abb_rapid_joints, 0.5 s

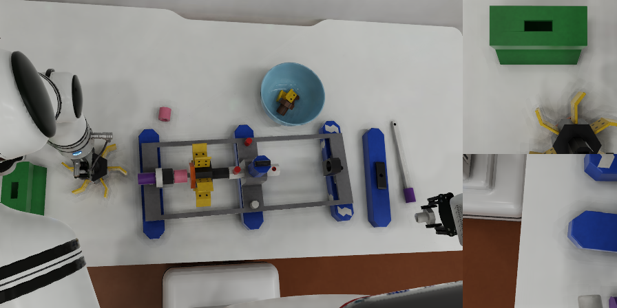R joints 43 54 -12 85 -55 16 -97, 202 -399 68, 1 8 -100, 99 13 2, 36. L joints -82 -72 40 -74 16 -24 -86, 326 330 113, 0 2 -100, 100 0 0, 35. Camera 153 197 892, 23 -17 -96, -5 -98 17
T_ROB_R: MoveAbsJ [42.8,53.7,-12.3,84.7,-55.4,15.9,-96.8], vmax, fine, tool0;
T_ROB_R: g_MoveTo 35.7;
T_ROB_L: MoveAbsJ [-81.6,-72.1,40.0,-73.5,15.6,-23.6,-86.4], vmax, fine, tool0;
T_ROB_L: g_MoveTo 35.5;

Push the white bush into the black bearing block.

T_ROB_R: MoveAbsJ [44.7,56.4,-2.8,79.0,-47.8,27.6,-99.7], vmax, fine, tool0;
T_ROB_R: g_MoveTo 0.0;
T_ROB_L: g_MoveTo 35.6;
